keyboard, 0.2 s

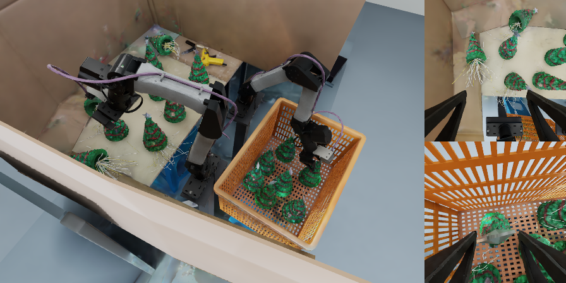R 468 1060 551, 44 80 -40, -67 0 -74, 61. L -308 667 524, -39 90 21, 45 -1 89, 90. Camera 968, 0 85 53, 100 0 0

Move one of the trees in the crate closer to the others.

R> a2 f10 w2 i1 j1 x1
